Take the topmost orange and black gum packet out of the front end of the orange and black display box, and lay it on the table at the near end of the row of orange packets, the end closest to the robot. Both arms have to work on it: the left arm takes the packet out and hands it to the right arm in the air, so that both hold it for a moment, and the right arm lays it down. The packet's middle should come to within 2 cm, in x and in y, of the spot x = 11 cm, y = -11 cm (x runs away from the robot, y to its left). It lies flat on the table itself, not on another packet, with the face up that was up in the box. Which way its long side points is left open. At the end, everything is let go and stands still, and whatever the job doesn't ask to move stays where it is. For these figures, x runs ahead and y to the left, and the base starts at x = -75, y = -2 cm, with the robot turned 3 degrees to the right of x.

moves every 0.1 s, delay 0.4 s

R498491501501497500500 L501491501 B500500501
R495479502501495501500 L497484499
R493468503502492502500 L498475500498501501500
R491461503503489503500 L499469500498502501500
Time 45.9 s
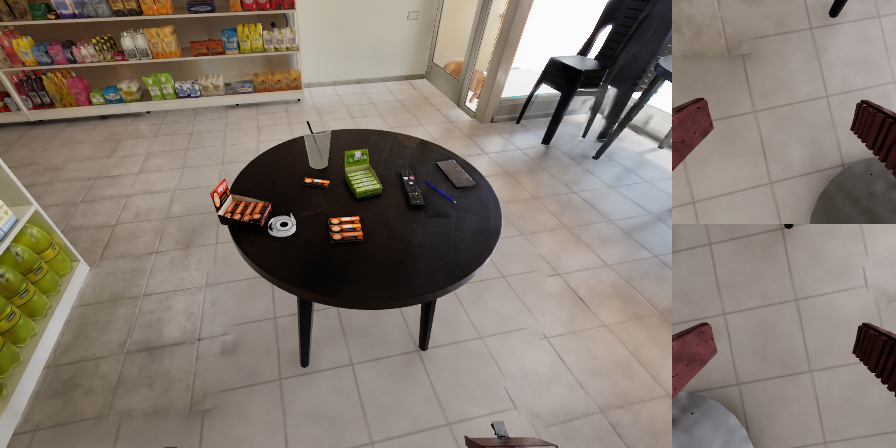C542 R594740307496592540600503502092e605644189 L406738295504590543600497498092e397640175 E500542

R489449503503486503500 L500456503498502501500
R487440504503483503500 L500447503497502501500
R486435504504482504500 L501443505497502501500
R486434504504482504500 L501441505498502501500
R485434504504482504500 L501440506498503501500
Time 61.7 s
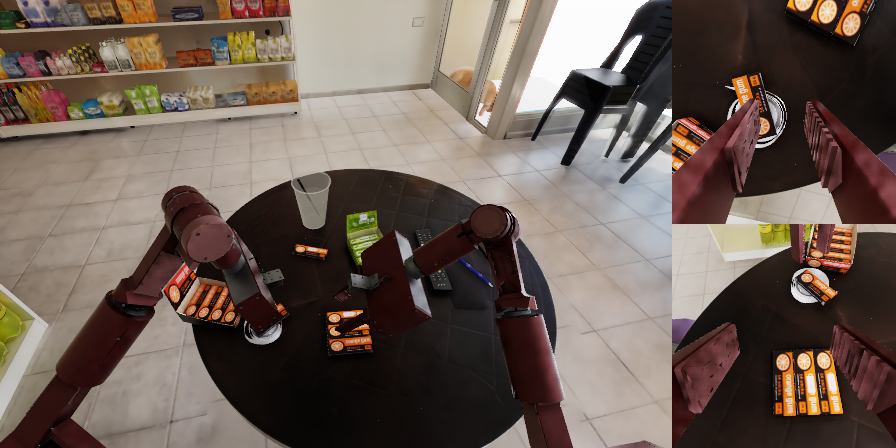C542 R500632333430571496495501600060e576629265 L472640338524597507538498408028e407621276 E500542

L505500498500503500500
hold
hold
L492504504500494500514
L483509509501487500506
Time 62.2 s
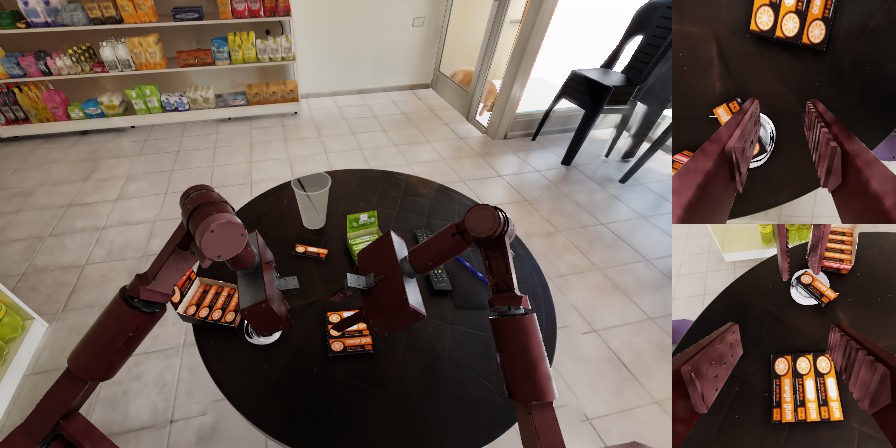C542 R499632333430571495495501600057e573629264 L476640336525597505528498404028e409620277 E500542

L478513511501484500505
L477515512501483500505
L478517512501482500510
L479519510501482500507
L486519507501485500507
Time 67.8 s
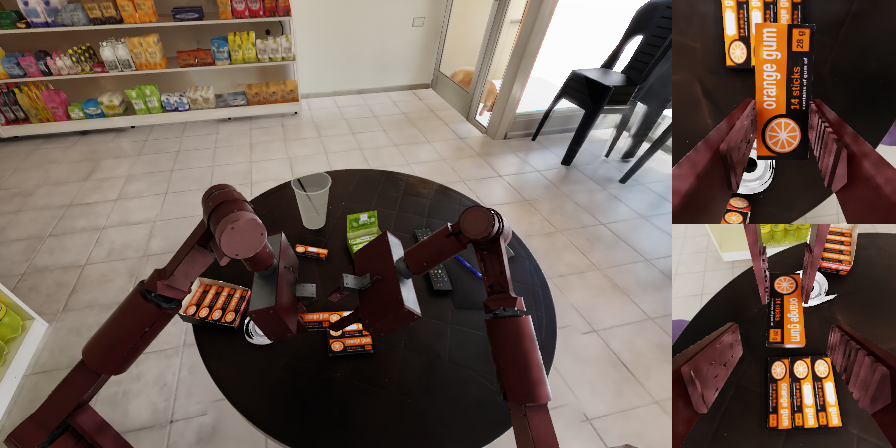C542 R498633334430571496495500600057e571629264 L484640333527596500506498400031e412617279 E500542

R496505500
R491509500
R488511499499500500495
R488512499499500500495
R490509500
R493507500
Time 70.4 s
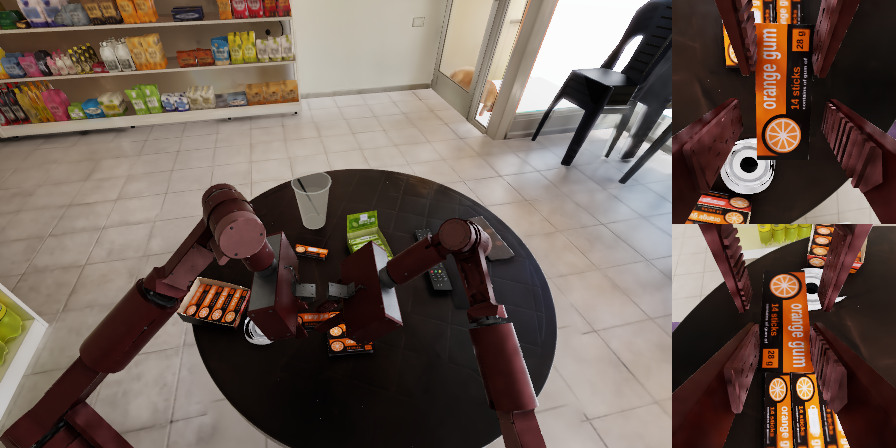C542 R491639334430571496495501600032e569630261 L484640333527596500506498400052e411617280 E500542

R509502496 L490483500500500500506
R518503491 L484479500500500500506
R532507484500499500500 L477480500500500500506
R542508480 L473482499500500500505e478493506
R544517480500499500500 L472486499500499500506e476494504
R542524481 L473489500
R530529486500499499500 L479492499
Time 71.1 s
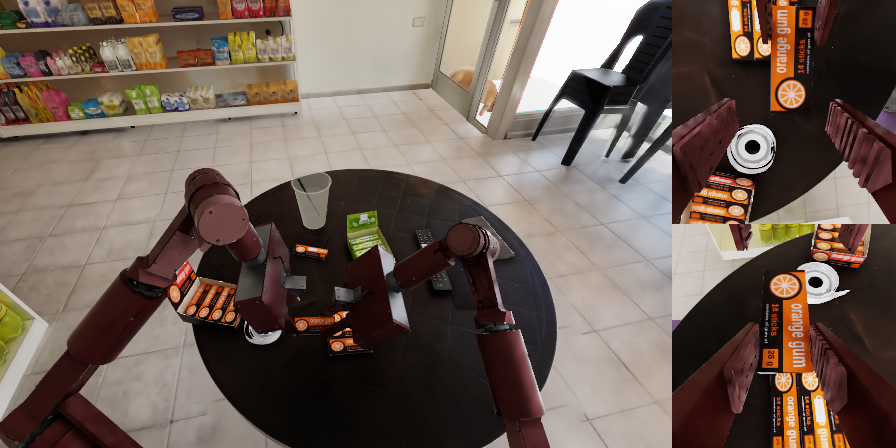C542 R498640330430571495494501600032e573633258 L477632333526596500506498400061e408615282 E500542

R517532492 L483495499
R507526496 L487496500e484495502
R503519498e498504490 L490497500e483494502
R501509500e495501495 L494498500
R500503500
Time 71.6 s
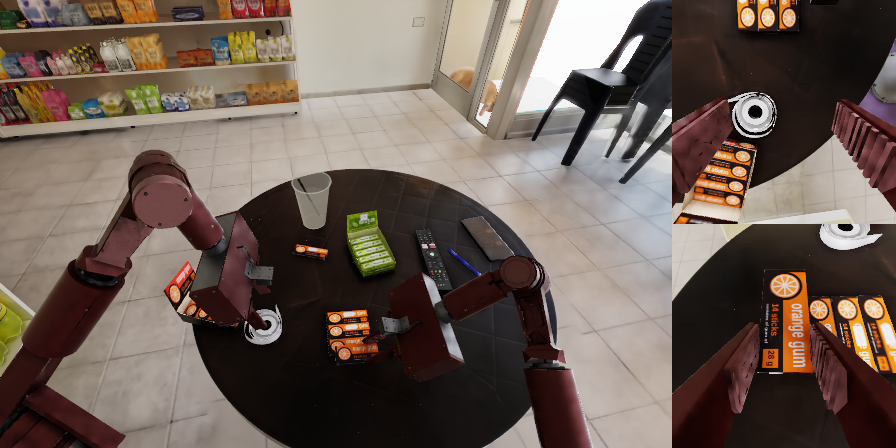C542 R516652322430571494492500600032e582640248 L465627333526596500507498400066e399613283 E500542

hold
hold
hold
R500504500
R499507500
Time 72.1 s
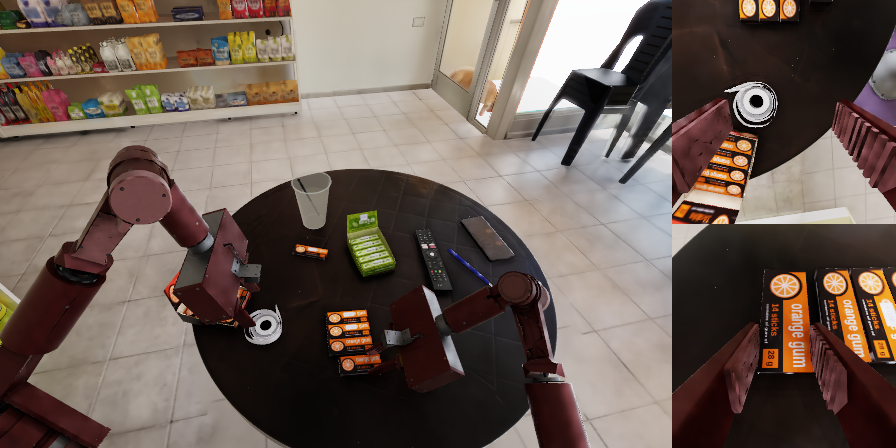C542 R517658321430572494492501600032e583641244 L462626333527596500507498400066e395612284 E500542

R500507500
R500507500
R500505500
R500503500
hold
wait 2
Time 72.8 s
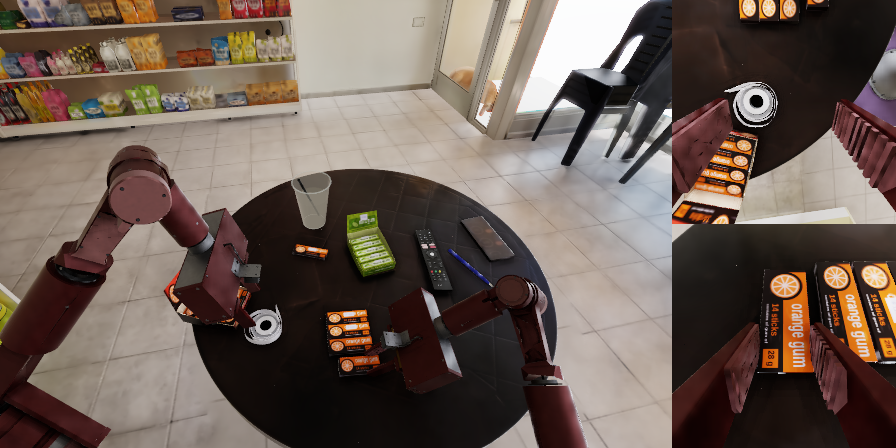C542 R516660322430571494492501600032e583641244 L462625333527596500507498400066e395612284 E500542

hold
R501500500500499500514
R501500501499499499509
R501491501
R502480501
R512469501500500500508
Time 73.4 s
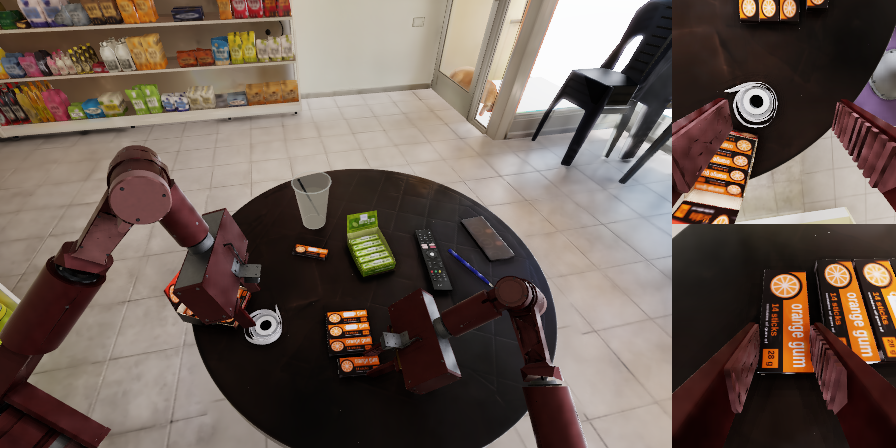C542 R516661321430571494492501600039e583641244 L462625333527596500507498400066e395612284 E500542

R522463502500500500508
R525465502501500500512
R526471502501500500510
R520480502500499500507
R515487502
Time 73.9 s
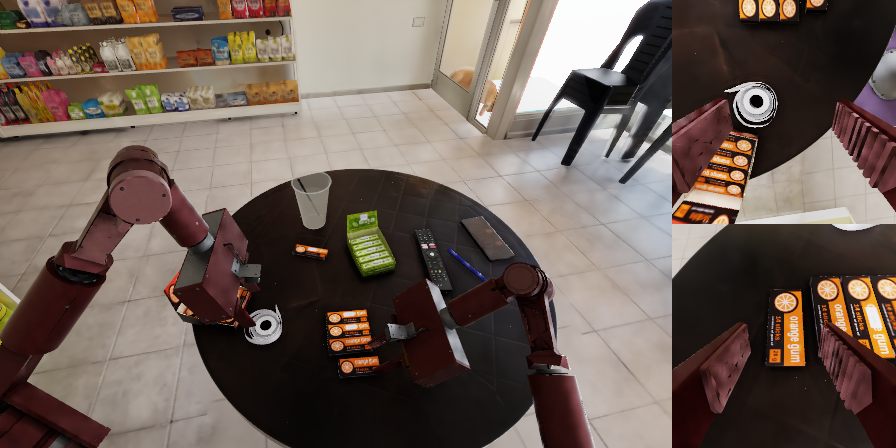C542 R521650322431572493492502600049e584640248 L462625333527596500507498400066e395612284 E500542

R508493501
R502498501
hold
hold
hold
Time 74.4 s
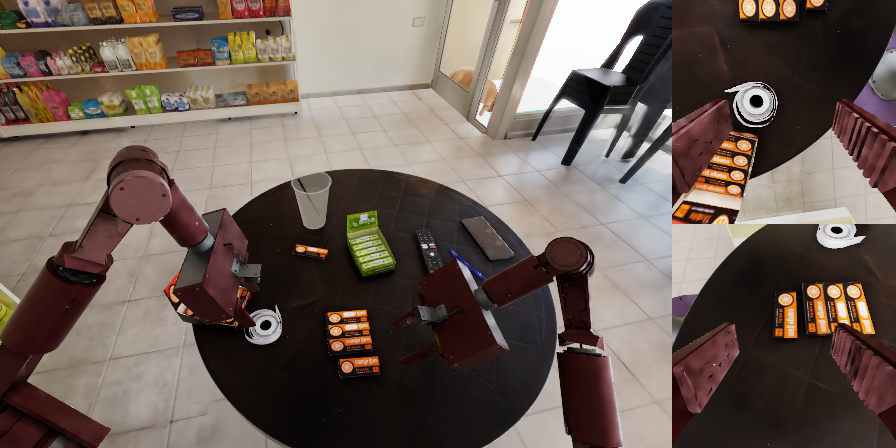C542 R530640323431572493491501600062e587637253 L462625333527596500507498400066e395612284 E500542

hold
hold
hold
hold
hold
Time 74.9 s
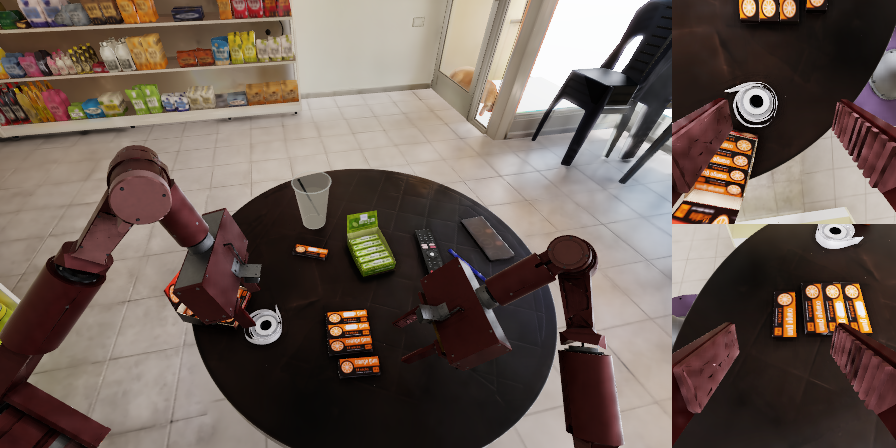C542 R530640323431572493491501600062e587637254 L462625333527596500507498400066e395612284 E500542

hold
hold
hold
hold
hold
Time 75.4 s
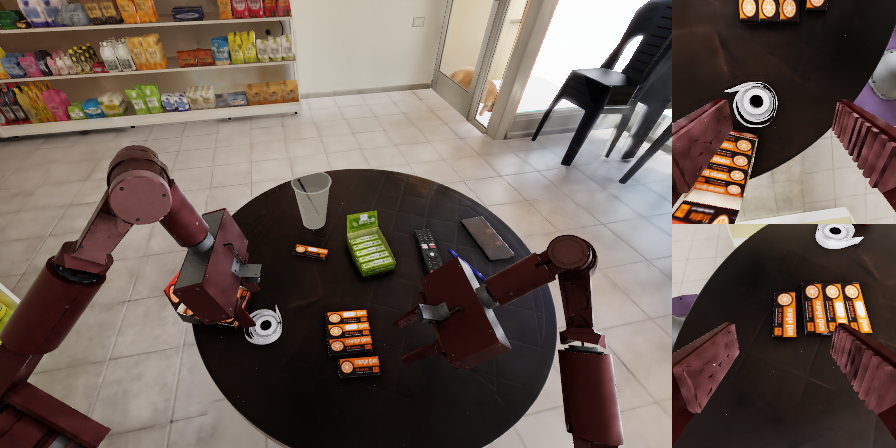C542 R530640323431572493491501600062e587637254 L462625333527596500507498400066e395612284 E500542

done
